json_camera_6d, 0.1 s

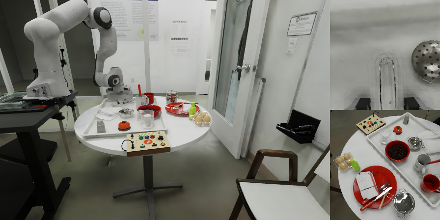R -356 -59 1344, 3 89 45, 100 -5 2, 34. Camera 441, 0 -94 -35
{"arm": {"position": [-0.356, -0.059, 1.344], "rotation": [-0.041, -0.449, 0.893, 0.999, -0.049, 0.021], "gripper": 0.034}}

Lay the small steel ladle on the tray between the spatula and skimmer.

{"arm": {"position": [-0.356, -0.061, 1.345], "rotation": [-0.042, -0.449, 0.893, 0.999, -0.049, 0.023], "gripper": 0.033}}
